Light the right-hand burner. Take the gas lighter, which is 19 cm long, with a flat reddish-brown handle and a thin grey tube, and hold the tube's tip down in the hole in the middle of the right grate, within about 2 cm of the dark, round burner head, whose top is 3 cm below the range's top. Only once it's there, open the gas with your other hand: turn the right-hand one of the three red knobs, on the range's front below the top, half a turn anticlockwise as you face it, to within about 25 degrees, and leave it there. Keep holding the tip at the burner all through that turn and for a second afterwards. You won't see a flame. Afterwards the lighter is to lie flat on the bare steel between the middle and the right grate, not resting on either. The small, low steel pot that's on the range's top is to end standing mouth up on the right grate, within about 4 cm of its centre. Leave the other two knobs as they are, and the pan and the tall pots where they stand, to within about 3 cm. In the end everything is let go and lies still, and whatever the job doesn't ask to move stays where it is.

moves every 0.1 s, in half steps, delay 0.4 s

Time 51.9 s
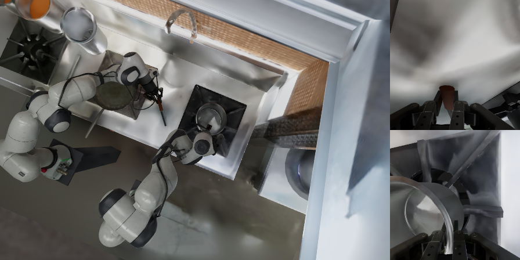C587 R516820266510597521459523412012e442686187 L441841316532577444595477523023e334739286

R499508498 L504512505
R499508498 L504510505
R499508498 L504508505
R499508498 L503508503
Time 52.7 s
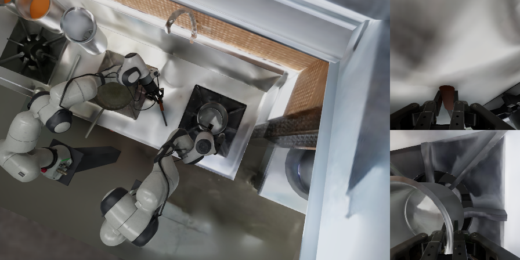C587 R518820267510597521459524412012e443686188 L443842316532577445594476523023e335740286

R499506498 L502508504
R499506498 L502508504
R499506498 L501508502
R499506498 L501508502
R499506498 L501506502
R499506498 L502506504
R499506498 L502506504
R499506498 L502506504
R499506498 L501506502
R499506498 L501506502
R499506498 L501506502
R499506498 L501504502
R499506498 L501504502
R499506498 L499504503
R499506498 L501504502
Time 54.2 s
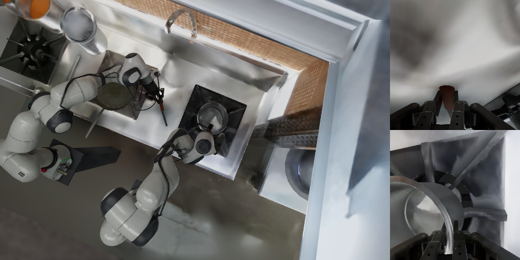C587 R518820267510597521459524412012e443686188 L443843316532577446595476522023e335741286

R499506498 L501502502
R499506498 L501502502
R499506498
R499506498 L501502502
R499506498 L501504502
R499506498500500500538 L501504502500502500521
R499506498500500500538 L501502502500500500521
R499506498500502500538 L501502502500500500521
R497502499501502502528 L498500501500500500515
R495492504501500502516
R496484506
R494480507
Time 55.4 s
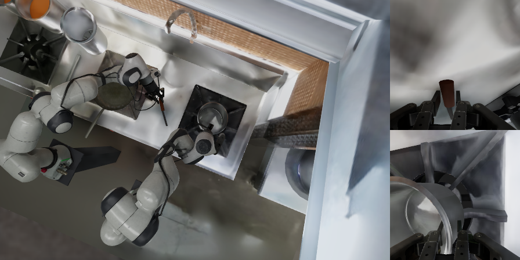C587 R518822266510597521459523412034e444687188 L443843316532578446595476522041e335741285

R493480505
R492480506
R492480506
R492480506
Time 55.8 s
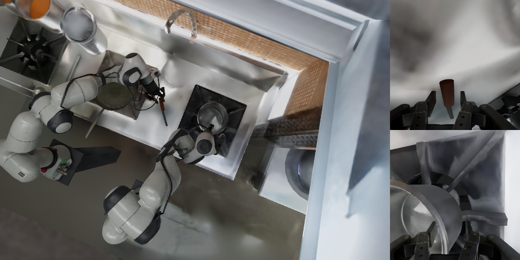C587 R519823266510597521459523412050e445687189 L443843316532578446595476522044e335741285

R492480506
R492480506
R491482504
R488484503
R486476497 L499492498
R485468495 L497482499
R483442490 L496456500
R480418484 L493430503
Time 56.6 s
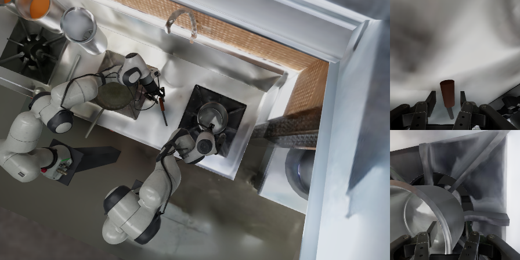C587 R519823266510597521459524412050e445687189 L443843316532578446595476522044e335741285

R481386480 L484394502
R481364475 L470366502
R481358475 L451346497
R484364476 L435338490495498504500
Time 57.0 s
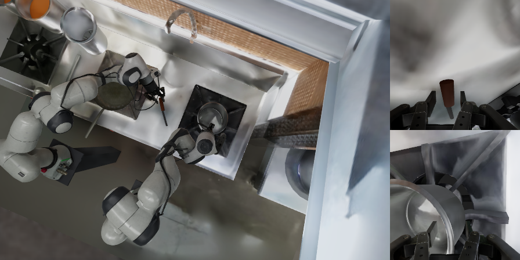C587 R519818267510597521459524412050e442686186 L443841317533578446595475521044e335739285

R485394480 L428348484494496507500
R490426480 L429360480493496505500
R493462483495504498500 L442394476493494505500
R496484484493506499500 L453422476493494505500
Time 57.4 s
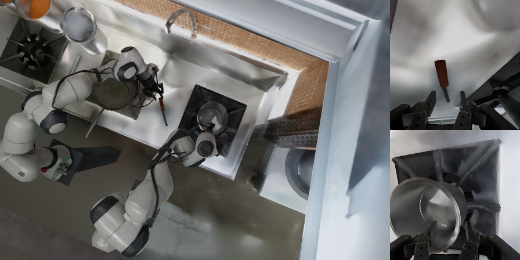C587 R517799266509597523460525412050e435681179 L442823319533578447594473519044e331730284

R498496486493506499500 L468456474493494503500
R498498486493506499500 L477476477493496503500
R498498486493506499500 L485486480493496503500
R498498486493506499500 L489488483494496502500
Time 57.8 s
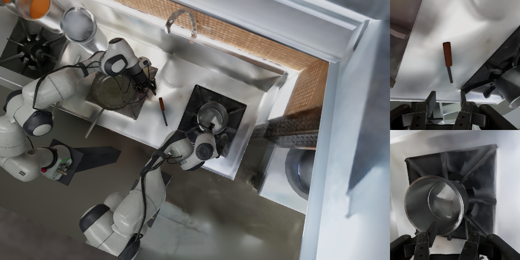C587 R516790265509597524461526412050e429679175 L435806320532579447595474519044e326718282

R498498486493506499500 L489486485494494502500
R499498487495506498500 L490484487494494502500
R499496487495506498500 L490484487494494500500
R499496487495504498500 L490484487494494500500
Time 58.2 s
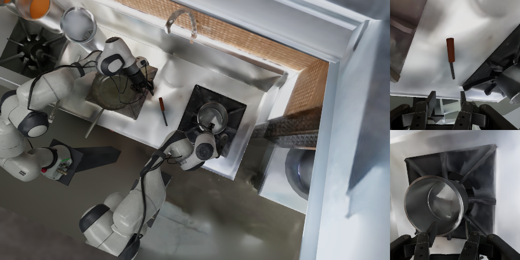C587 R516790265509597524461525412050e429679175 L433804318531579447595475519044e324715281

R500496489496504500500 L490484487494494500500
R498496490 L491482489496496502500
R498496490 L491482489496496502500
R499496492 L491484489
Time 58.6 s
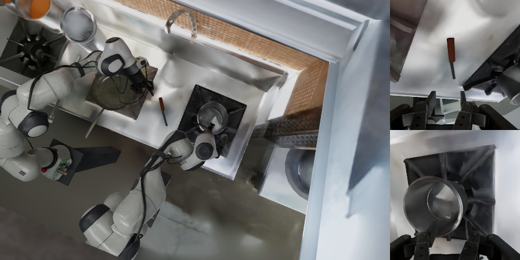C587 R516790265509597523460525412050e429679175 L433804318531579447595475519044e324715281

R499496492 L492486490
R499496492 L492486490496496502500
R499496492 L492488490496496502500
R499496492 L492488490496496502500
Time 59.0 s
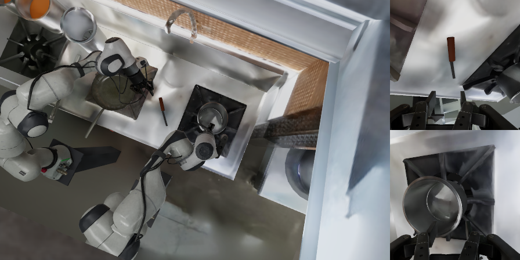C587 R516790264509597523460524411050e429679175 L433804318531578446595475519044e324715280

R499494492 L492486490
R498494494 L494486492
R498494496 L494486492
R497496499 L494486492
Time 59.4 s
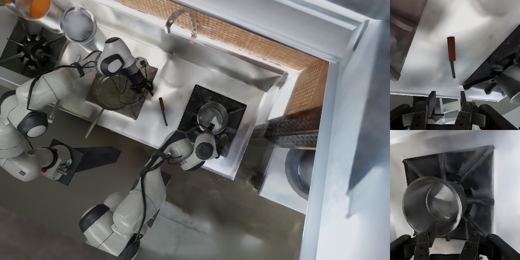C587 R516790264509597522460524412050e429679175 L432804318531578446595475519044e324714280

R497496499 L494486492
R497496499 L494486492
R497496499 L494486492
R497496499 L492488492
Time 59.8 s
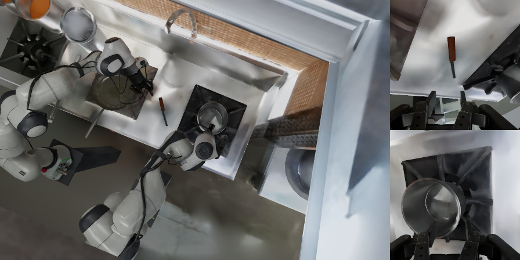C587 R517790263509597521459523412050e429679175 L432804318531578446595475519044e324714280

R497496499 L492492492
L495496493
L498498494
hold
hold
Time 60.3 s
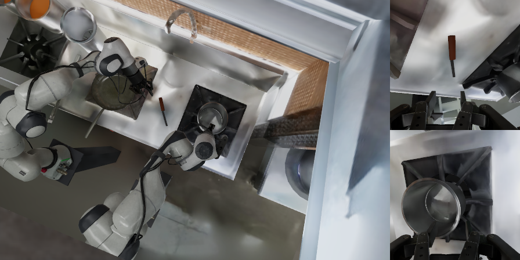C587 R516790263509597521459523412050e429679174 L432802317532578446595476521044e324713280

hold
hold
hold
hold
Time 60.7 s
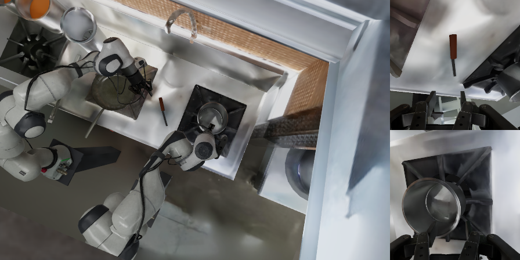C587 R516789263509597521459523412050e429679174 L431802317532578446595476521044e323712280

hold
hold
hold
hold
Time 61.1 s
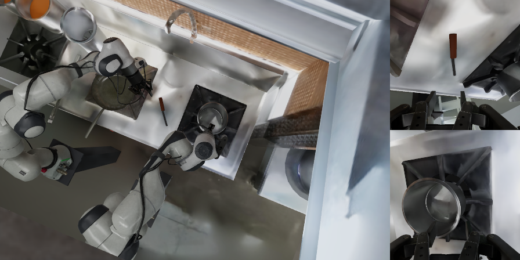C587 R516789263509597521459523412050e429679174 L431802316532578446595476521044e323712280

hold
hold
hold
hold
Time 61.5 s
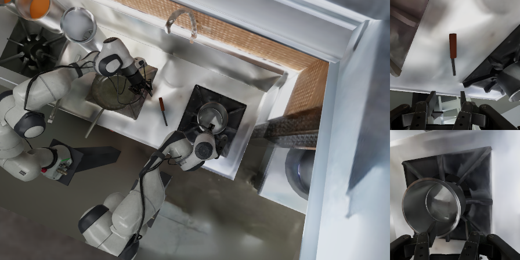C587 R516789263509597521459523412050e429679174 L431802316532578446595476521044e323712280

hold
hold
hold
hold
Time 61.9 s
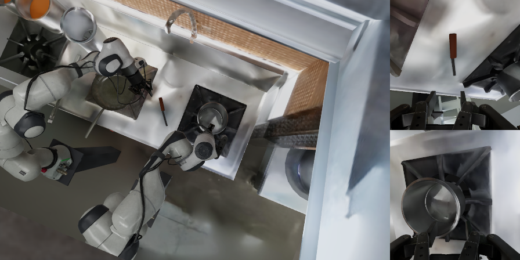C587 R516790263509597521459523412050e429679174 L431802316532578446595476521044e323712280

done
